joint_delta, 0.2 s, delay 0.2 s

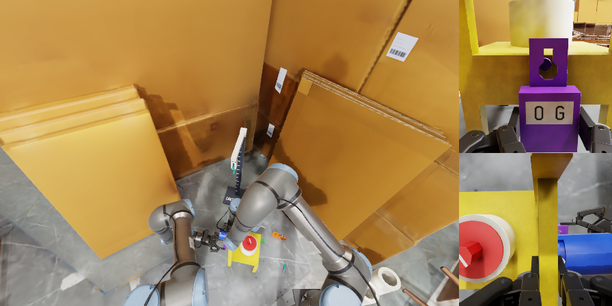R joints -41 -149 -112 -13 97 -121, 415 5 335, -14 3 -99, 21 98 0, 18. L joints -73 -201 -61 -88 30 171, 426 60 110, -21 -98 -8, -98 21 1, 55. Camera -73 52 1576, 70 -1 -72, 0 -100 2

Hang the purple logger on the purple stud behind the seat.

R500500500500500500483 L483502492511484494460
